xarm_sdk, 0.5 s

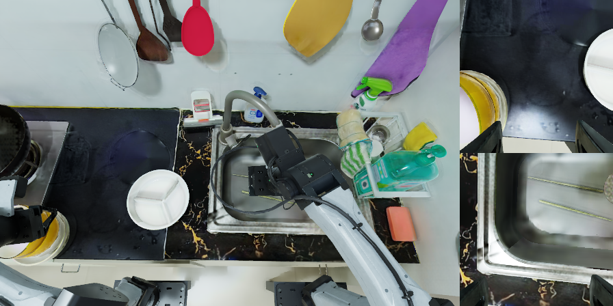R 274 -84 392, 31 12 -94, 7 -99 -10, 70. L 178 442 415, 50 -1 -87, 11 -99 8, 54. Camera 63 14 1003, 43 -1 -90, 1 -100 1
right.set_servo_cartesian([273.8, -84.4, 392.2, -173.7, -18.2, 2.3])
right.set_gripper_position(607)
left.set_servo_cartesian([178.0, 441.8, 415.2, 174.8, -29.4, 8.8])
left.set_gripper_position(465)

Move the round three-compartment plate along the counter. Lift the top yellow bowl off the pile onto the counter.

right.set_servo_cartesian([272.2, 50.7, 324.3, -166.5, -7.3, -0.9])
right.set_gripper_position(443)
left.set_servo_cartesian([146.6, 506.0, 395.9, 175.4, -35.6, 2.6])
left.set_gripper_position(344)
